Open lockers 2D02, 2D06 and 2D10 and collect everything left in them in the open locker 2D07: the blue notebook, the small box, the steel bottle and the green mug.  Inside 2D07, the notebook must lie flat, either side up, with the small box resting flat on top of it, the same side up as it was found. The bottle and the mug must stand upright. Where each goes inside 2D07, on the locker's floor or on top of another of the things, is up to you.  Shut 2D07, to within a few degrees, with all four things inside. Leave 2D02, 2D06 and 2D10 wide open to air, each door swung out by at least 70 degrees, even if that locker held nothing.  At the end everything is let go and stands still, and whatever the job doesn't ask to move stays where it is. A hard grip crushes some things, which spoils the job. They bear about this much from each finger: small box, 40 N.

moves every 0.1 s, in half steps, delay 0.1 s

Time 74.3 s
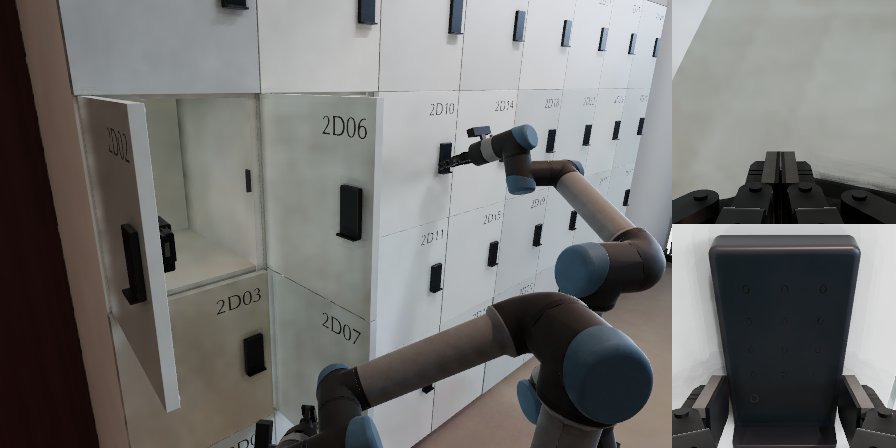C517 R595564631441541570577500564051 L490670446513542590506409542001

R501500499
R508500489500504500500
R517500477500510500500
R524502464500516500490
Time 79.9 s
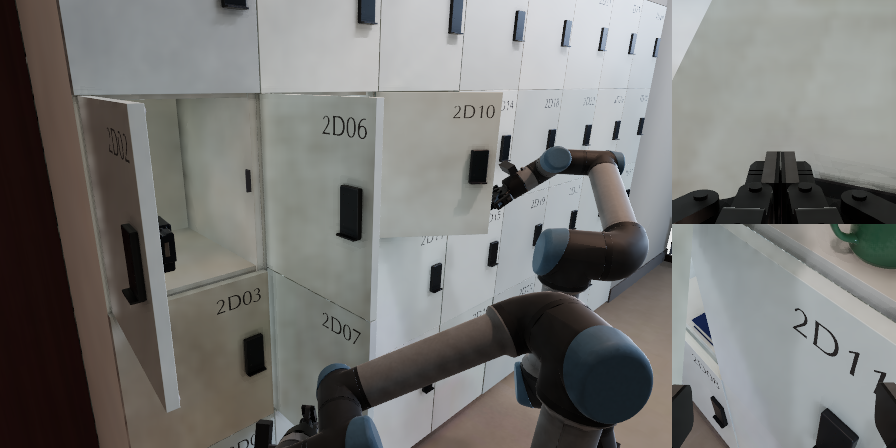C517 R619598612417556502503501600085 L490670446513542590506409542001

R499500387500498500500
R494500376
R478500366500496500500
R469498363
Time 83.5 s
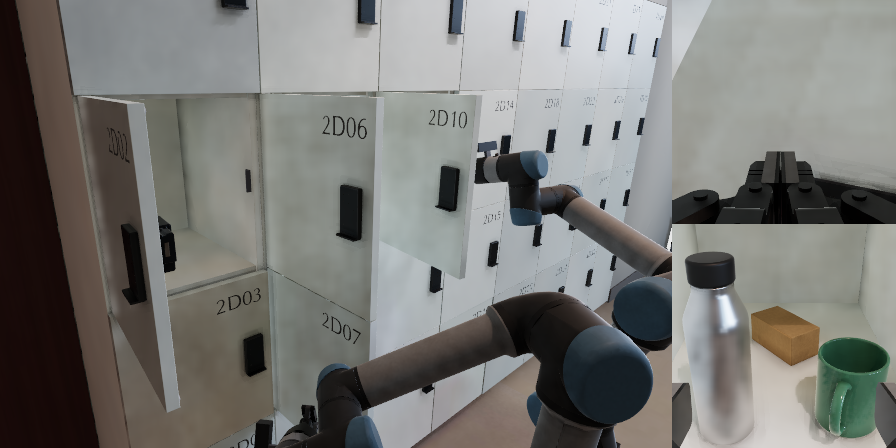C517 R584565594438524574577500564085 L490670446513542590506409542001

hold
R484494507500498500483
R469490512500494500483
R432482526501488501483
R408478536503486503500
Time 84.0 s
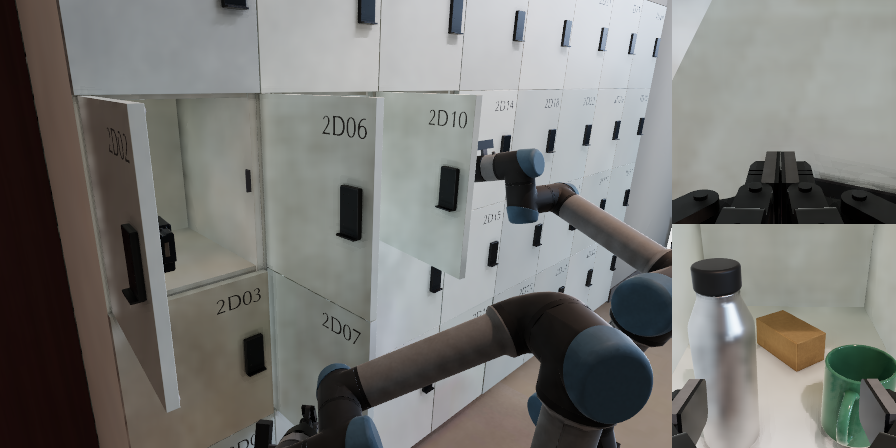C517 R580563595436524573575500566070 L490670446513542590506409542001

R389474545503484503500
R390476543503486503500
R414480533503488503500
R438486523503492503500
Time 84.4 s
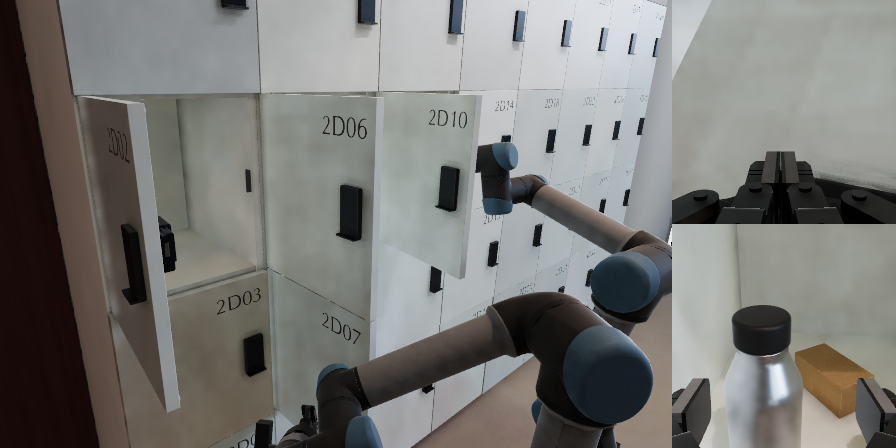C517 R562559603429522567569500573068 L490670446513542590506409542001

R472494511
R487498504
hold
hold
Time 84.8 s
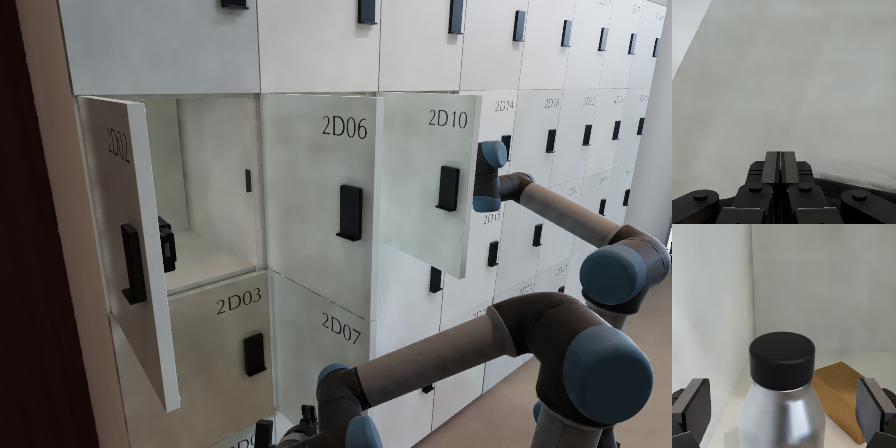C517 R556558605427521565567500574068 L490670446513542590506409542001

R486502511
R473506521
R458510537
R454514541
R455512540
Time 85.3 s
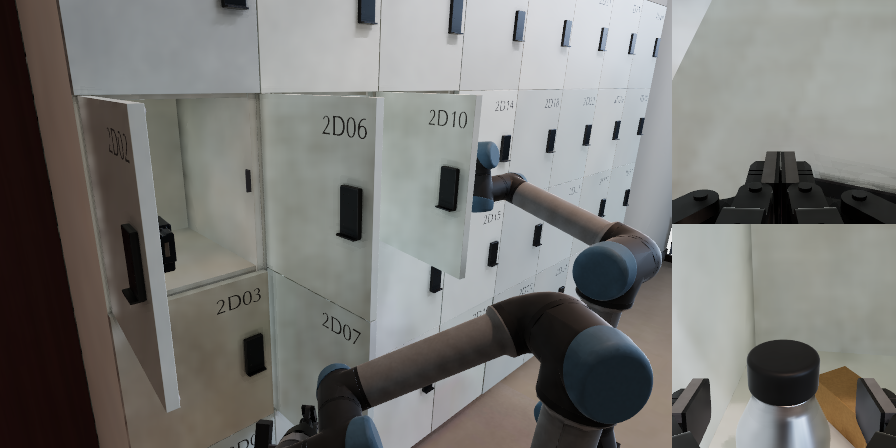C517 R551559609427521565567500574068 L490670446513542590506409542001

R461510534
R469508528
R472508526
R483504514500500500460
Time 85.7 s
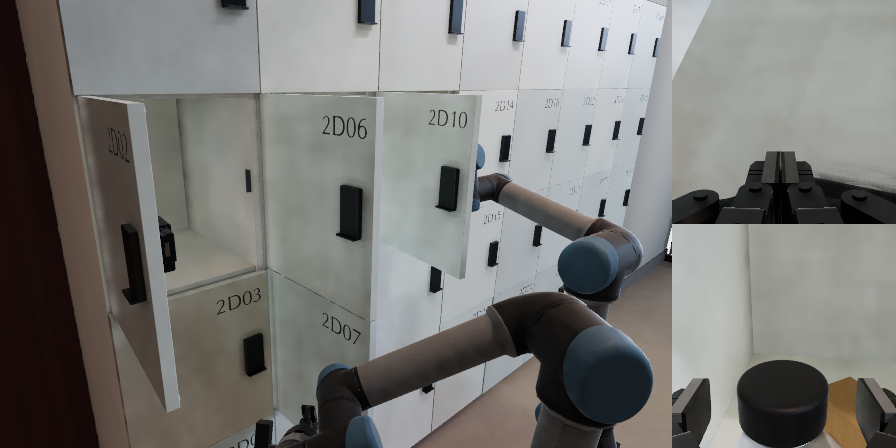C517 R544561616427521565567500574068 L490670446513542590506409542001

R492500506500500500460
R500500500500500500460
R500500500500500500460
R500500500500500500460
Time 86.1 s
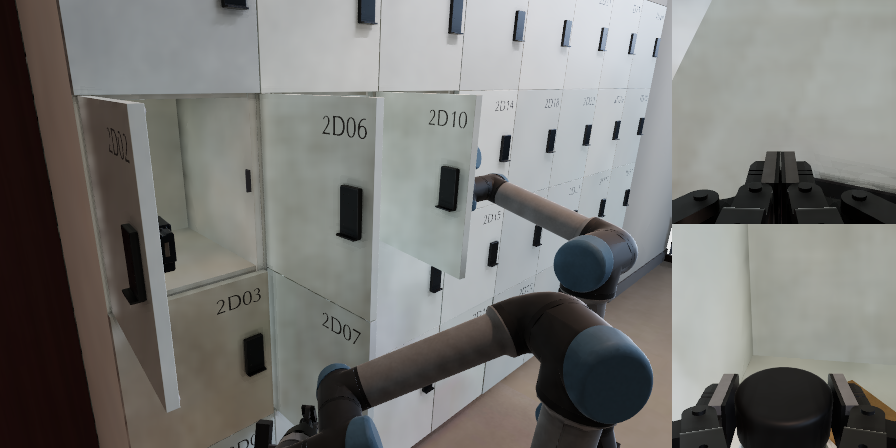C517 R543562617427521565567500574041 L490670446513542590506409542001

R500500500499500499460
R500492500500500500460
R500482500
R500476500
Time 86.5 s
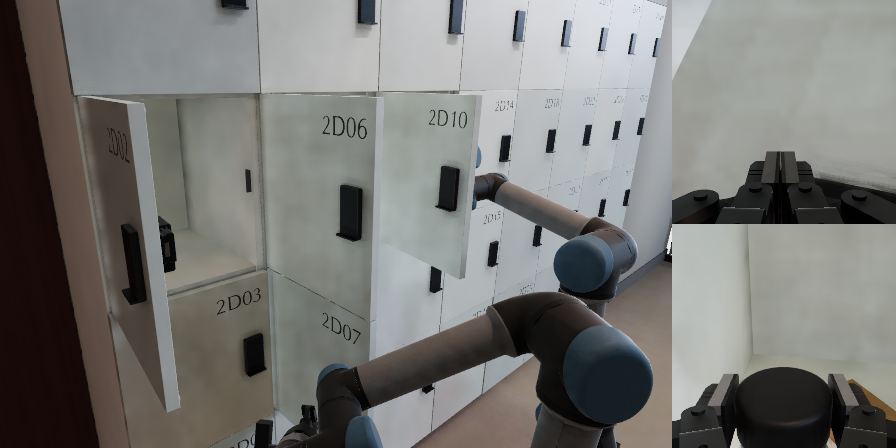C517 R543561617427521565567500574041 L490670446513542590506409542001

R500474500
R500482500
R500490500
hold
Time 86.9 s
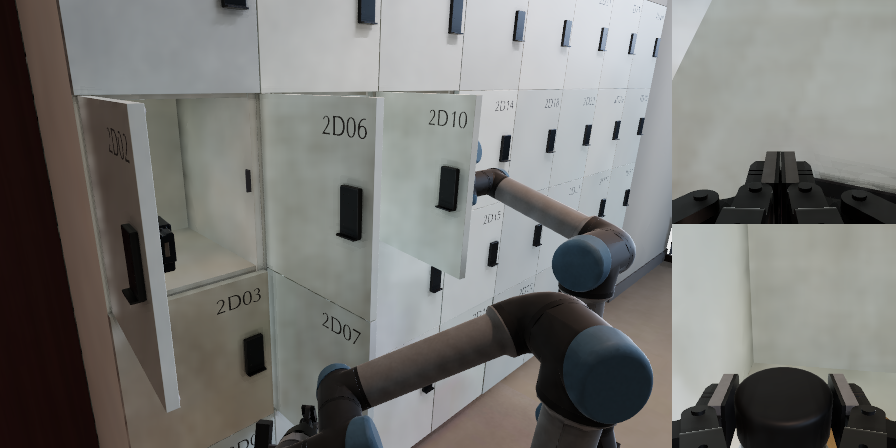C517 R543557617427521565567500574041 L490670446513542590506409542001

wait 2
R508492483500498500490
R518486467500494500490
R538480433500490500490
R553476412500486500490
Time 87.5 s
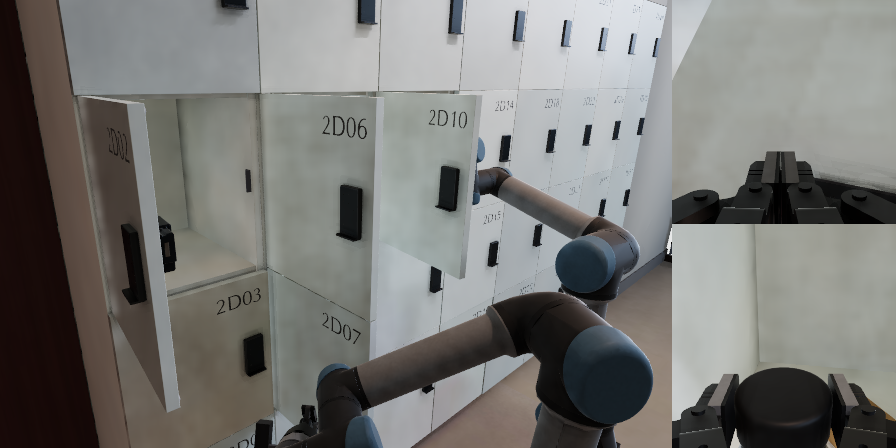C517 R544556613426521564565500576041 L490670446513542590506409542001

R560486396497486500490
R560494396497486500490
R553520403496488499490
R550534412496488499490
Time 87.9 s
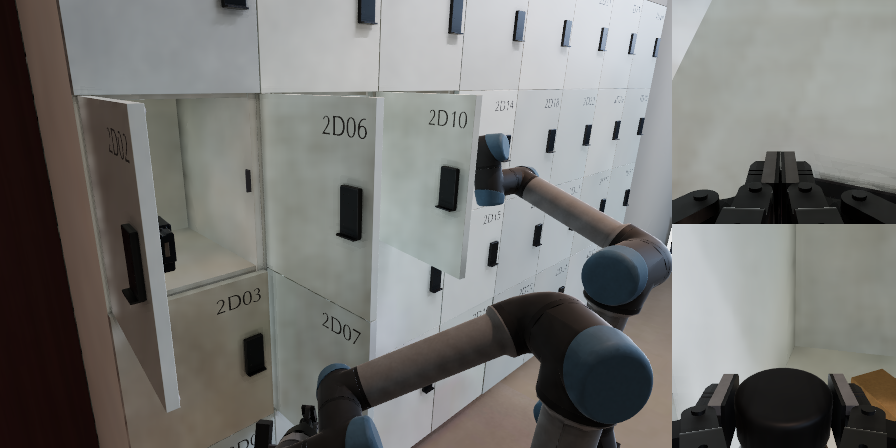C517 R554554596420522557558501581041 L490670446513542590506409542001

R539562429497490500490
R531578440500492500490
R518600456503494500490
R513608465504494499490
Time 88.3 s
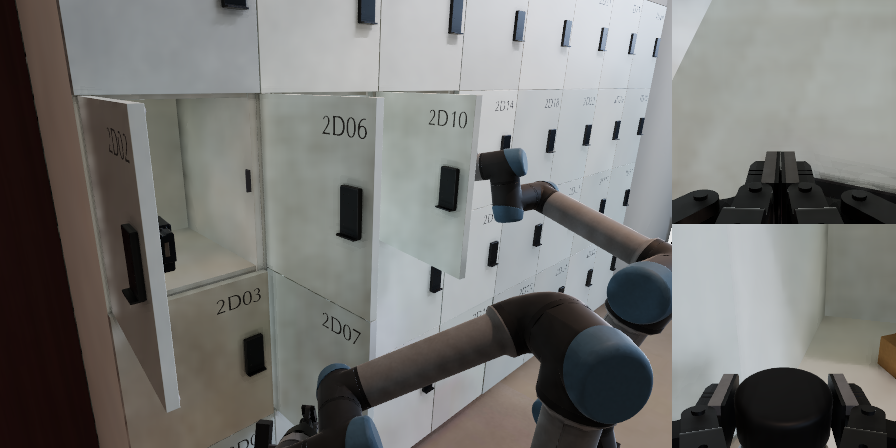C517 R560565583417523551553502585041 L490670446513542590506409542001

R503626475504494499490
R497636477503494500490
R490646482503494500490
R486648483501494501490
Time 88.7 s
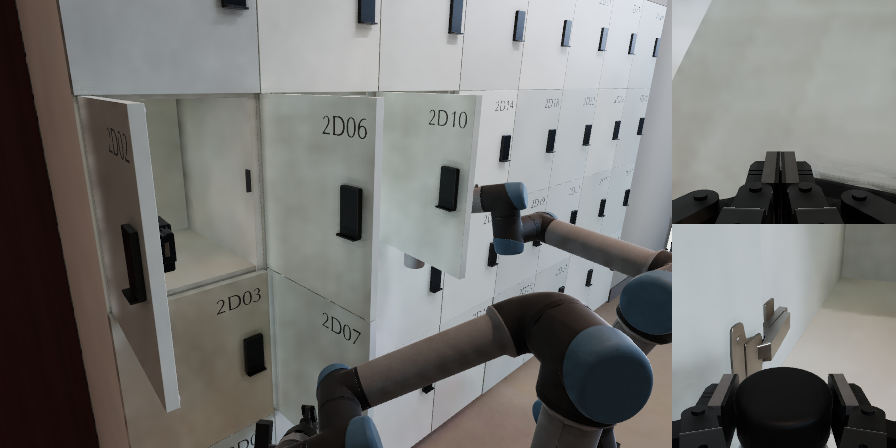C517 R560588579415522549550500587041 L490670446513542590506409542001

R477650483503492500490
R470650482500492500490
R457646478500490500490
R450642473499488501490
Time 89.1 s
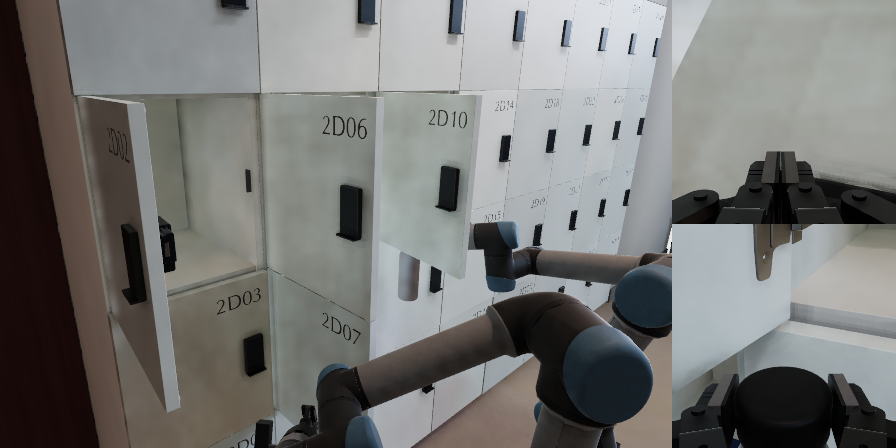C517 R556614576413521545546499589041 L490670446513542590506409542001

R435636469499488501490
R426630467499488501490
R406616467497492500490
R397606468
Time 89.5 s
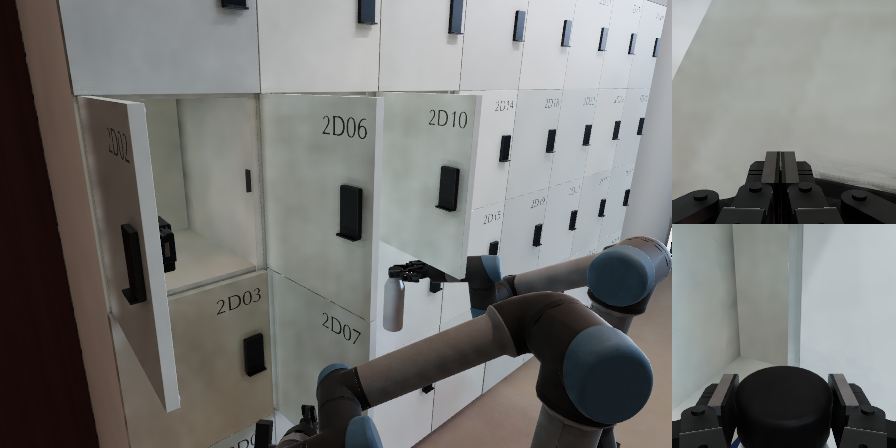C517 R544638571410520539539500592041 L490670446513542590506409542001

R377580477499506499490
R368562485500512500490
R357538497501522499490
R354530502501528499490
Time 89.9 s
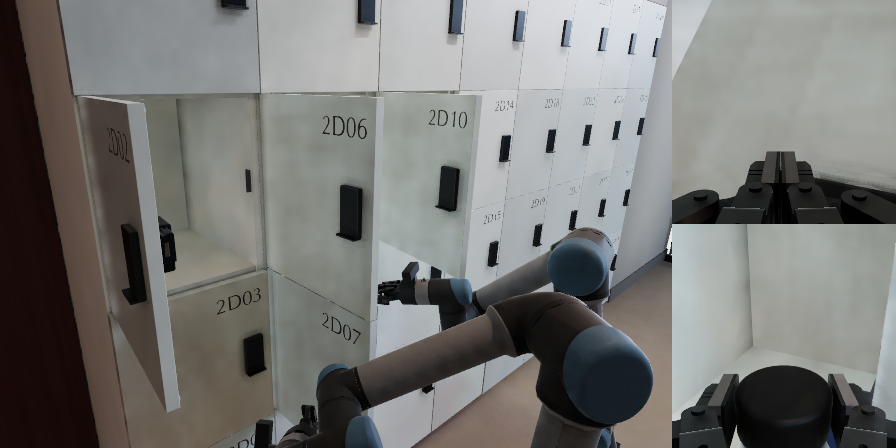C517 R522652567412521542543501590041 L490670446513542590506409542001

R352516508501534499490
R352512511500534500490
R352510516499534501490
R353512521499534501490
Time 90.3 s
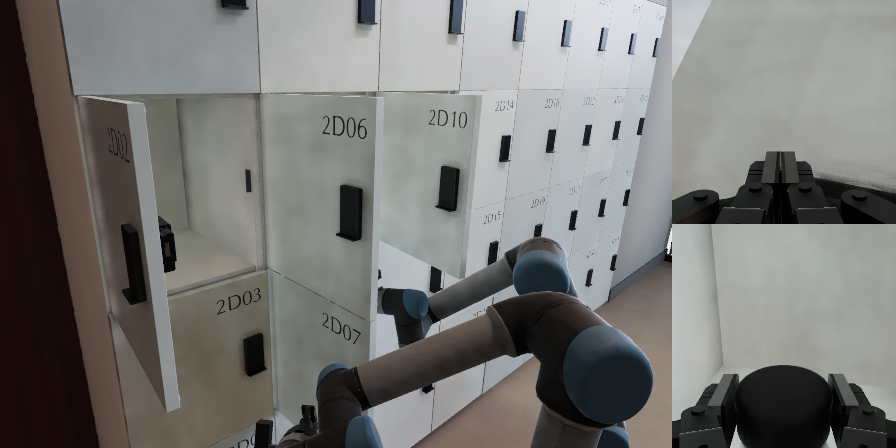C517 R495655569422521559560500580041 L490670446513542590506409542001

R355516528499532501490
R356518532499528501490
R360526542499518504490
R365532549500512503490
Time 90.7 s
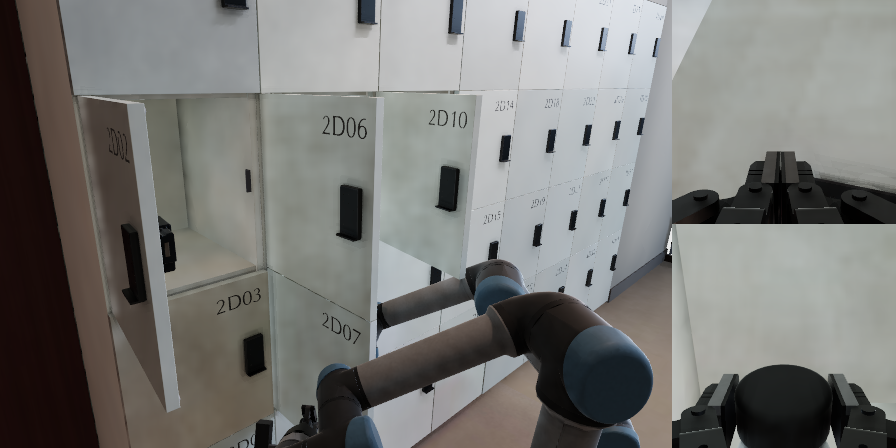C517 R468658574434521573574501567041 L490670446513542590506409542001

R386542553
R401544552501502496490
R442546536
R468542521
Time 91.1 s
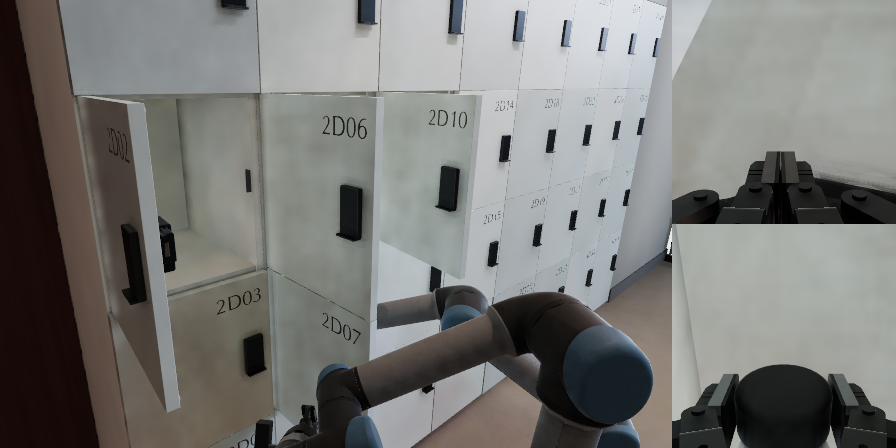C517 R448665583437520575577501564041 L490670446513542590506409542001

R493536507
R497526506
R501514504
R503508503
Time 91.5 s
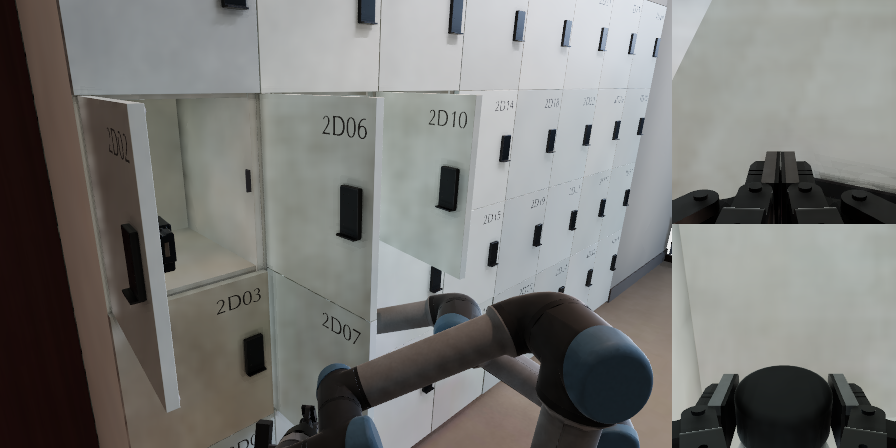C517 R445670584437521575576501564041 L490670446513542590506409542001

R501506501
R501506501
hold
hold
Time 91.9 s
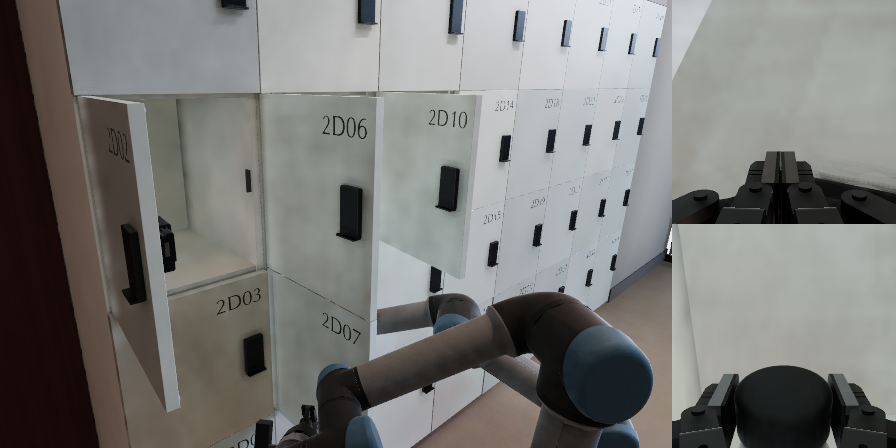C517 R445671584437521575576501564041 L490670446513542590506409542001

hold
R500502503501500499527
R500500503501500499527
R500500503500500500527
R500500500500500500522
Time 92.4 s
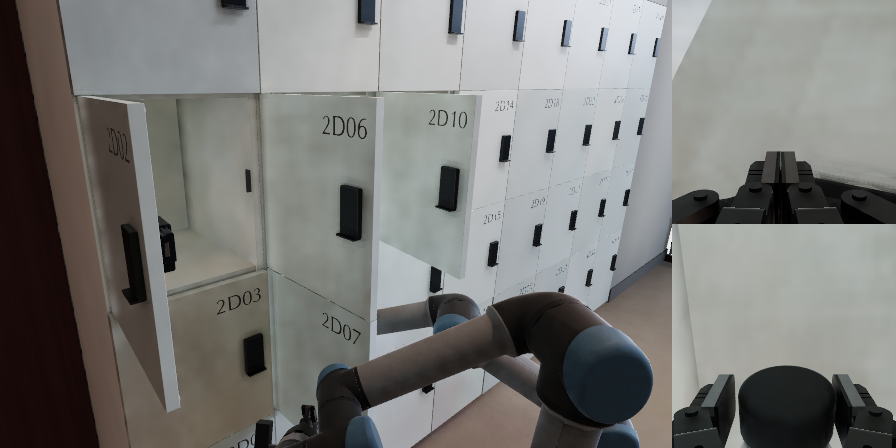C517 R445671584437521575576500564052 L490670446513542590506409542001

R510496490500500500510
R520492477
R542488457497500500500
R558482444494498500500
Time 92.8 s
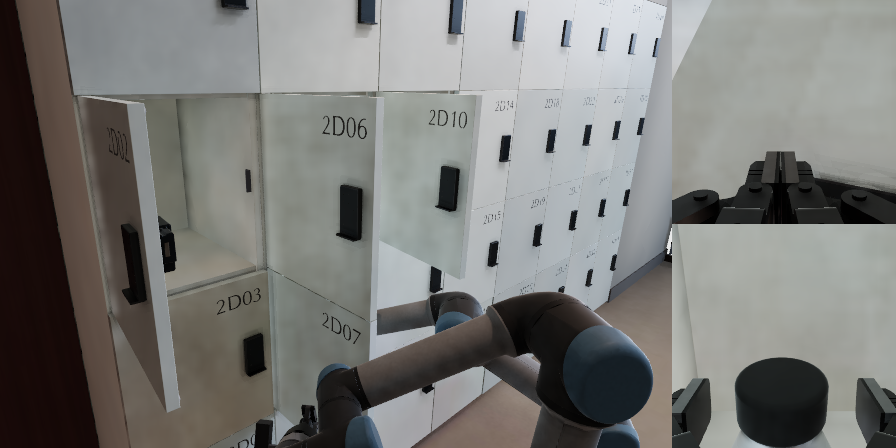C517 R448671582437521575577500564068 L490670446513542590506409542001

R592486447480494503466
R616490457469490503466
R640496467456486505467
R645492472452484506481
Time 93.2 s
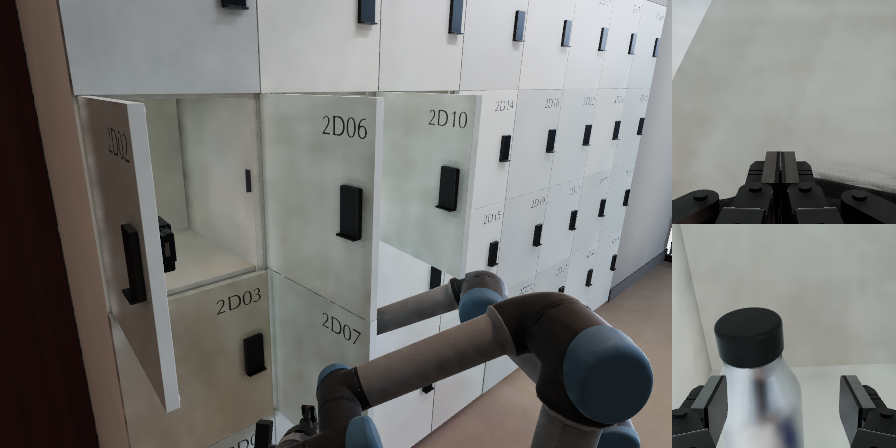C517 R465671574434531569574509567045 L490670446513542590506409542001

R650490476451484507500
R648488478449484509500
R648482481451484507500
R650478482448484507500
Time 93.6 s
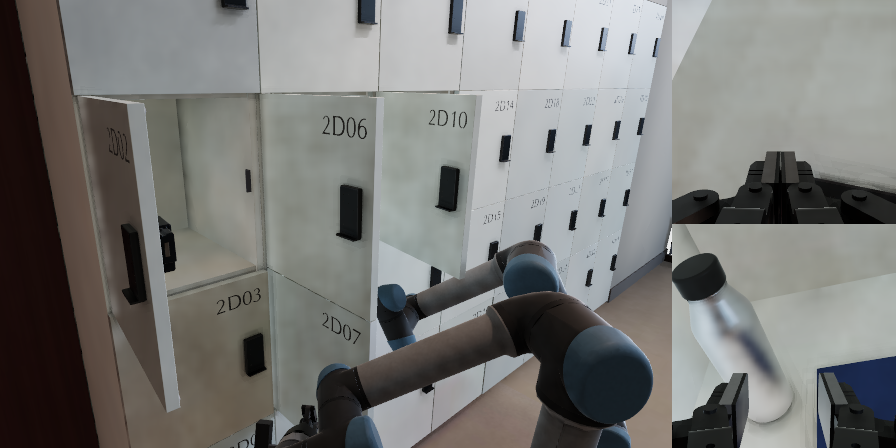C517 R491670570427546550566533567034 L490670446513542590506409542001

R648468489451486505500
R647462496452490503500
R640446509458494497500
R636436516463496495500
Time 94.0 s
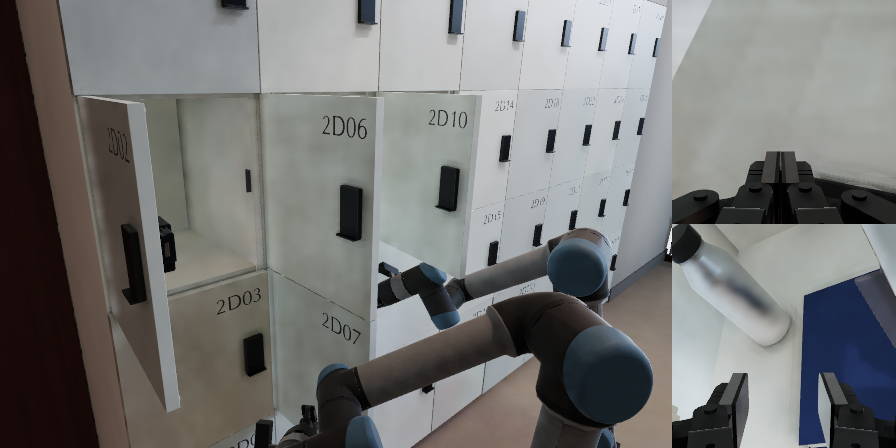C517 R518664569422557527560554558034 L490670446513542590506409542001

R623418529476498487500
R615412537484500485500
R601398549496502479500
R594392553500502477500
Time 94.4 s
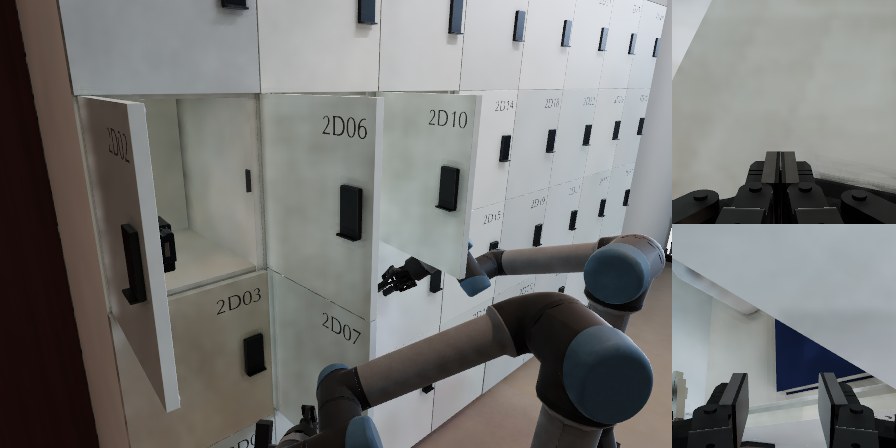C517 R540651574427566517565558550034 L490670446513542590506409542001

R581380557507502476500
R575376558508502477500
R565372562511502477500
R560372565514502477500
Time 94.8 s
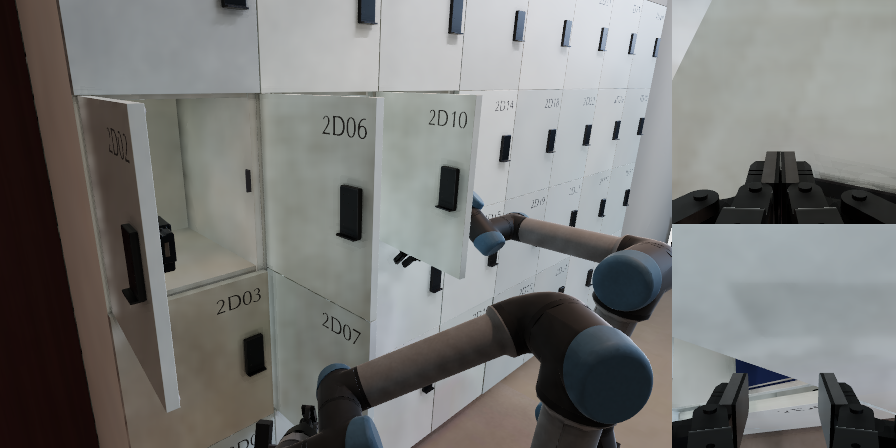C517 R555630585438576521573546551034 L490670446513542590506409542001

R549370570518502479500
R543374576521504479500
R534376585523504480500
R530380589524504481500
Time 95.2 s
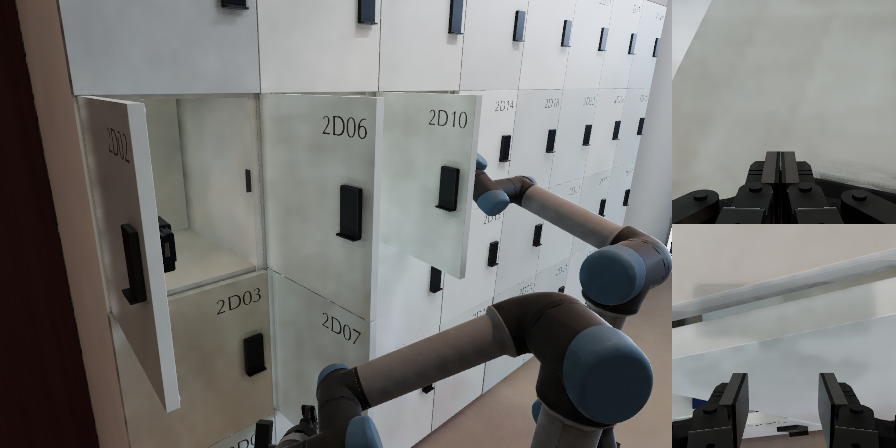C517 R564607598450581530579529553034 L490670446513542590506409542001

R523382593527504484500
R520384596528504486500
R516390592528506486500
R515398588527506487500
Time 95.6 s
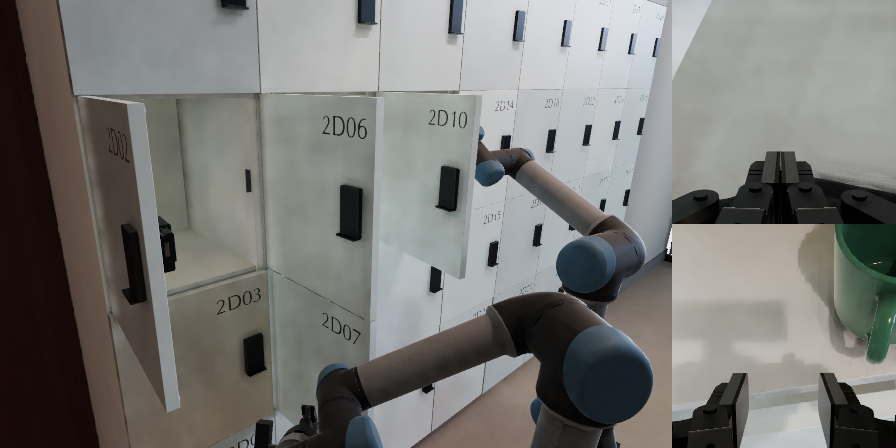C517 R568586615459579545583512555034 L490670446513542590506409542001

R510424566520504491500
R507444549514502494500
R503474523507502499500
R501490510
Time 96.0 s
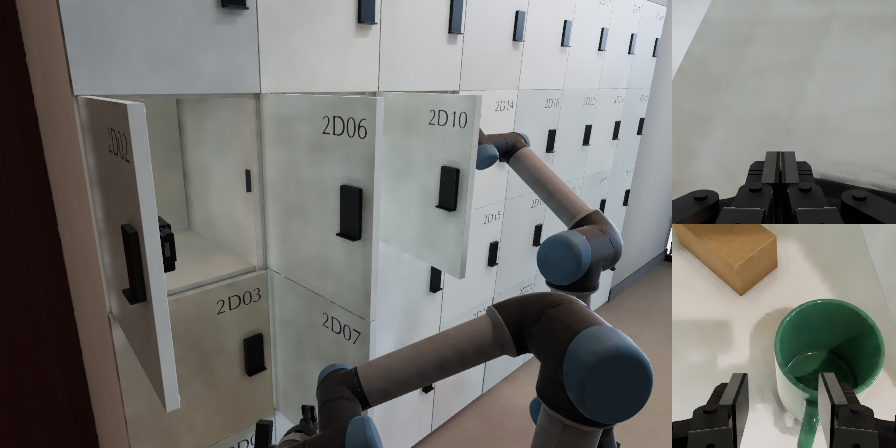C517 R570573626464575556585501553034 L490670446513542590506409542001

hold
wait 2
R493508507
R486518514
R473538530
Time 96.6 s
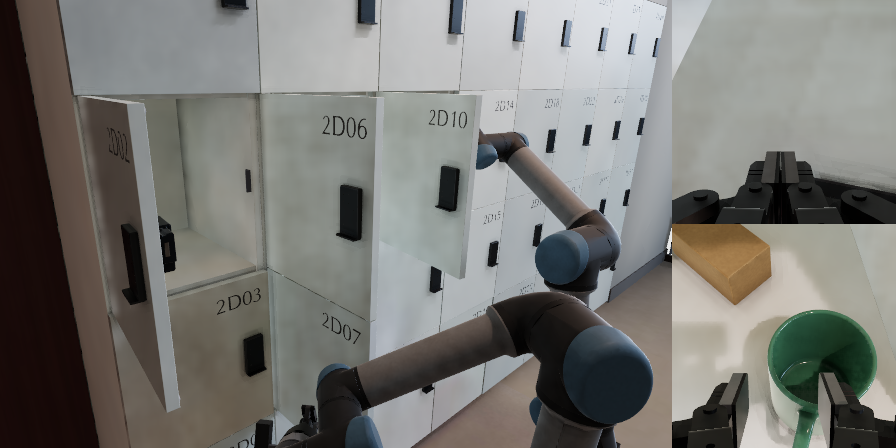C517 R569573628464574557585501553034 L490670446513542590506409542001

R466550537
R466556537
R472550531
R480546523
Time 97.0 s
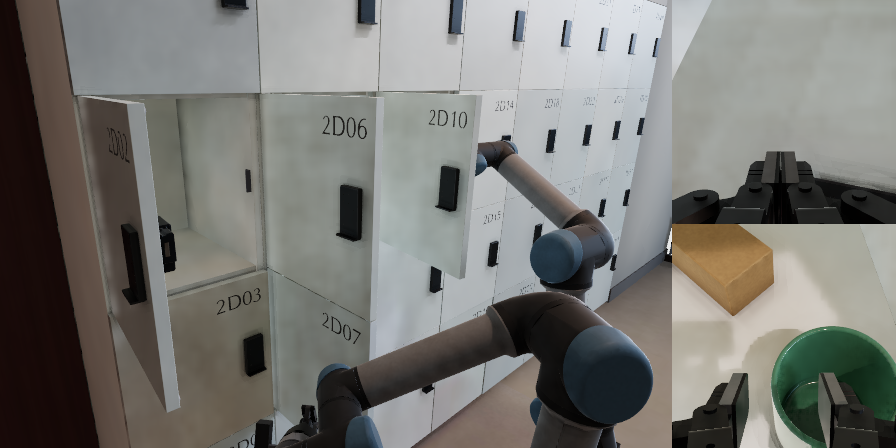C517 R564581634464574557585500553034 L490670446513542590506409542001

R485544518
R490540513
R490534510
R494520506499498499466
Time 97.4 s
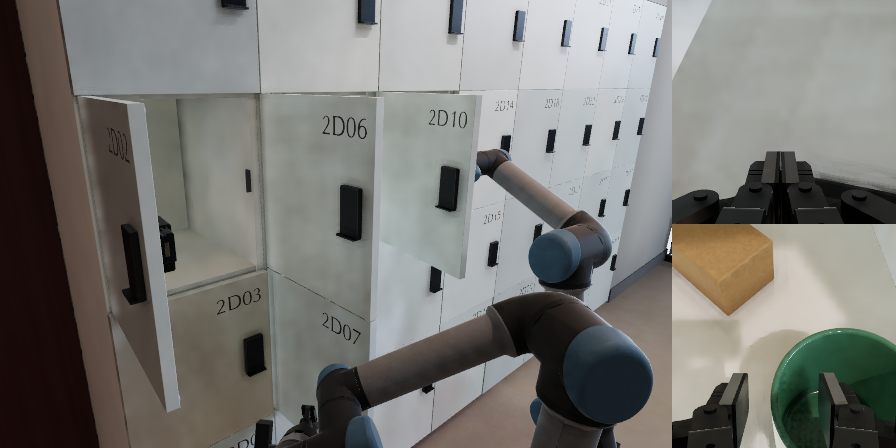C517 R562588637464574557585501553034 L490670446513542590506409542001

R494510503499500499466
R497504500499500499466
R497504500500500500481
R499504501500498500491
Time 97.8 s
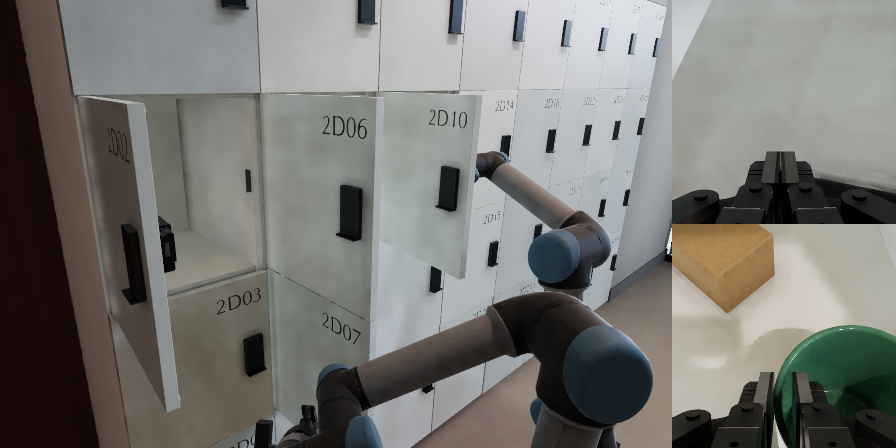C517 R562589638465574557585500553009 L490670446513542590506409542001

R499504501500500500491
R500494500499500499491
R500484500
R500476500
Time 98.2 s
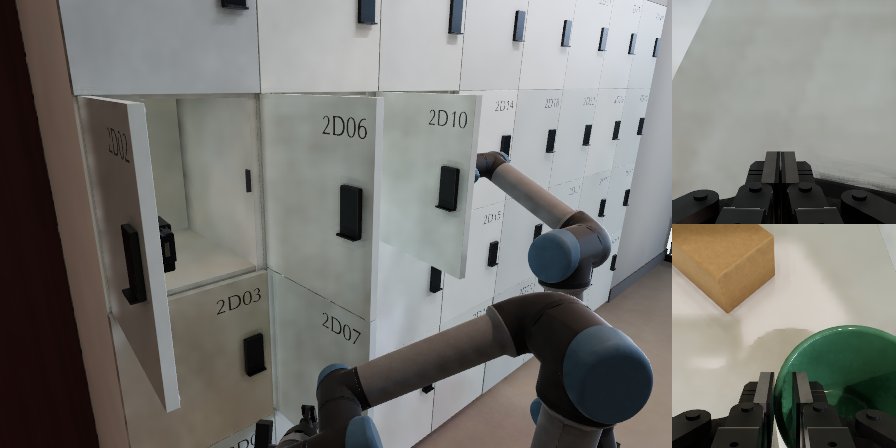C517 R562589638465575556585500553009 L490670446513542590506409542001

R499474501
R499482501
R499490501
hold
